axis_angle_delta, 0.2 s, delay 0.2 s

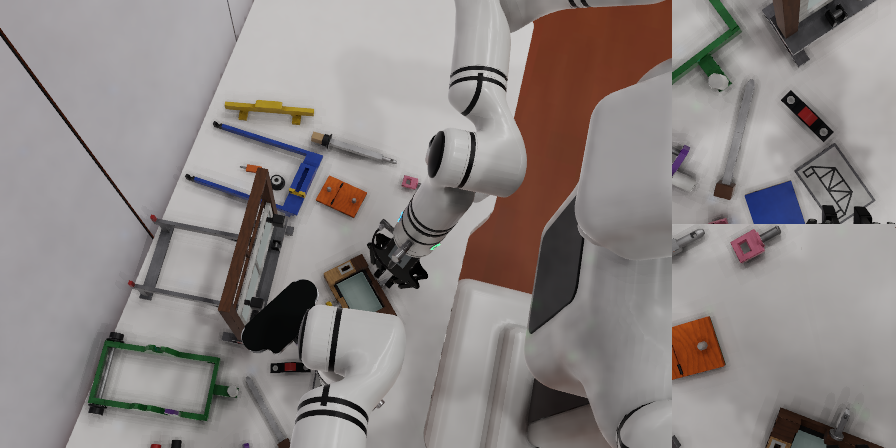R 237 -26 58, 16 10 -98, -90 42 -10, 14. L 252 144 54, 0 -1 -100, -48 -88 1, 18. Camera 227 260 949, 11 -36 -93, -96 -29 0

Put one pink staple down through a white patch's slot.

right position: -0.1 -0.4 0.5; rotation: -0.22 -0.15 0.96 9.4; gripper: 1.4
left position: -0.7 5.7 0.4; rotation: 0.05 -0.04 1.00 8.3; gripper: 1.8
